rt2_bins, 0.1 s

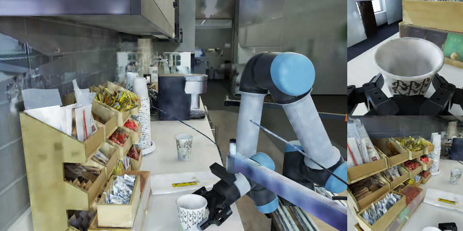R 423 360 59, 78 46 -42, 51 -86 0, 84. Camera 432 1108 542, 6 -97 -23, -100 -6 0

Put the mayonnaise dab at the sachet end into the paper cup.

0 125 127 129 128 128 128 1
